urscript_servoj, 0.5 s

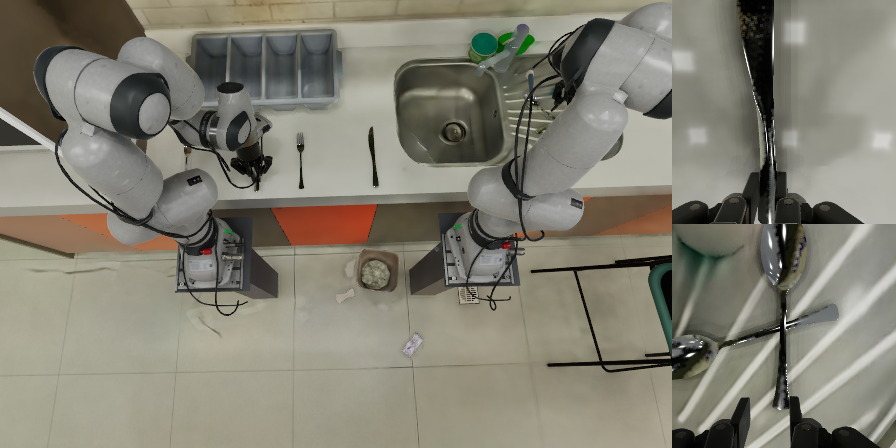R joints -17 14 -20 -138 13 148 10, 391 -714 79, 0 5 -100, -85 -53 -3, 32. L joints 28 4 -55 -167 -12 152 -17, 205 282 22, -33 -1 -94, 2 -100 0, 16. Camera -291 13 1241, 26 1 -96, -2 -100 -1
servoj([-0.2973, 0.2363, -0.3445, -2.4025, 0.2238, 2.5837, 0.1733]) # right
rq_move(164) # right
servoj([0.4854, 0.0765, -0.9514, -2.9173, -0.2170, 2.6492, -0.2940]) # left
rq_move(209) # left

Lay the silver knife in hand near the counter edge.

servoj([-0.2911, 0.2558, -0.3657, -2.3955, 0.1989, 2.6221, 0.2115]) # right
rq_move(165) # right
servoj([0.4845, 0.0739, -0.9519, -2.9175, -0.2183, 2.6476, -0.2940]) # left
rq_move(254) # left
